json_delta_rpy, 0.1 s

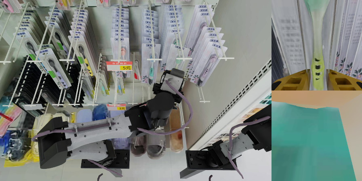R 270 -508 789, 83 -1 -56, -3 -100 -2, 94. L 234 -40 807, 94 -35 -1, -35 -94 -3, 18. Camera -151 80 1371, 49 2 -87, 1 -100 -2

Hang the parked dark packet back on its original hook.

{"left": {"grip": 0.33}}
